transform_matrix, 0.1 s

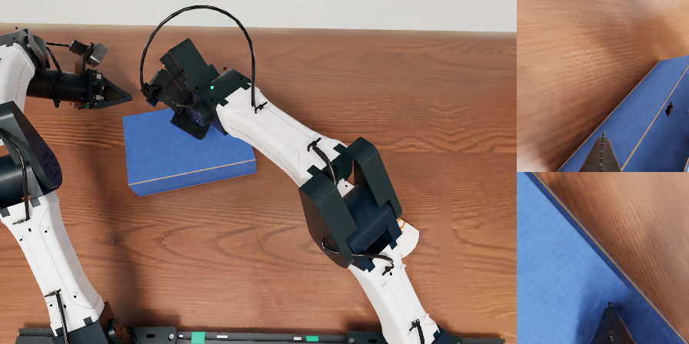R 444 155 112, 42 39 -82, 88 -40 25, 0. L 494 304 90, 25 -75 -61, -33 -66 68, 0. Camera 43 1 750, 39 1 -92, 2 -100 -1
right matrix: 0.233 0.879 0.416 0.444 0.826 -0.405 0.392 0.155 0.513 0.252 -0.821 0.112; gripper: 0.000
left matrix: 0.911 -0.326 0.251 0.494 -0.030 -0.661 -0.750 0.304 0.410 0.676 -0.612 0.090; gripper: 0.000

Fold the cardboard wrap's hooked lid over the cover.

right matrix: 0.231 0.883 0.409 0.443 0.827 -0.399 0.395 0.157 0.512 0.247 -0.823 0.111
left matrix: 0.901 -0.342 0.266 0.496 -0.023 -0.651 -0.759 0.303 0.433 0.678 -0.595 0.095
